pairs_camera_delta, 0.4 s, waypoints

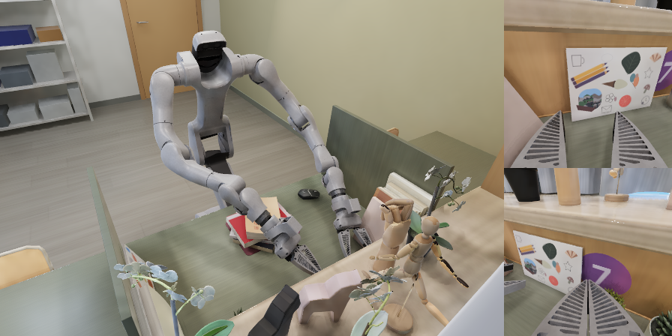R 218 345 989, 71 70 -13, -58 46 -67, 0. L 401 328 1119, 19 86 -47, -97 9 -22, 88. Base. Camera 948, 0 -83 -56

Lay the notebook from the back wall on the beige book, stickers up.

R: position x=+22 y=+19 z=-4 rotation rx=+0.3 ry=+0.3 rz=+0.2 | L: position x=+5 y=+21 z=-4 rotation rx=-0.2 ry=-0.6 rz=+0.0 grip=+1 | base forward=+0 left=+0 turn_left=+0.0
